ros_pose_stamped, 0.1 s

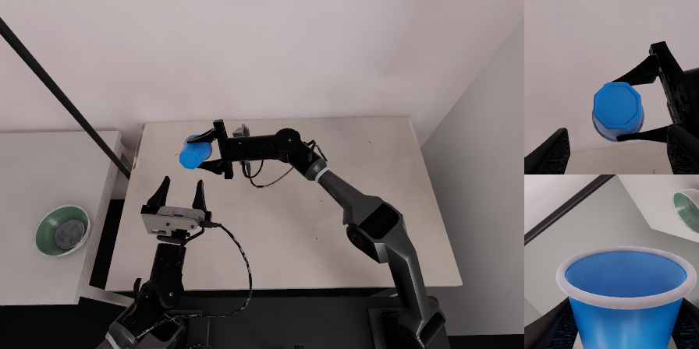R 368 214 290, 1 99 -13, -56 -10 -82, 60. L 278 229 305, 99 -12 6, -11 -99 -4, 72. Camera -24 49 894, 48 1 -88, -1 -100 -2
right_pose: {position: {x: 0.3684, y: 0.2140, z: 0.2901}, orientation: {x: -0.718, y: 0.226, z: 0.189, w: 0.630}}
right_gripper: {position: 0.0598}
left_pose: {position: {x: 0.2775, y: 0.2295, z: 0.3045}, orientation: {x: 0.685, y: -0.052, z: 0.726, w: 0.029}}
left_gripper: {position: 0.0716}

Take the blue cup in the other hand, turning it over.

right_pose: {position: {x: 0.3673, y: 0.2150, z: 0.3009}, orientation: {x: -0.717, y: 0.218, z: 0.176, w: 0.638}}
right_gripper: {position: 0.0589}
left_pose: {position: {x: 0.2763, y: 0.2301, z: 0.3070}, orientation: {x: 0.681, y: -0.047, z: 0.730, w: 0.031}}
left_gripper: {position: 0.0710}
